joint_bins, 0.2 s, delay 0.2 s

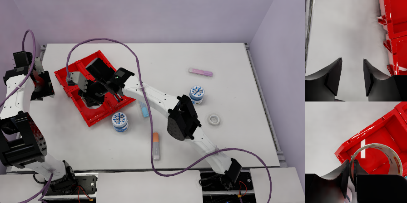R joints 56 144 141 -45 -27 -23, 300 240 133, -2 77 -64, 100 0 -3, 7. L joints 17 90 73 -47 -2 0, 339 419 132, 43 17 -89, 32 -95 -3, 39. Camera -180 -4 953, 50 -2 -86, -3 -100 1

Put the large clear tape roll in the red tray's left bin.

128 129 130 127 128 128 0 128 128 128 128 128 128 118
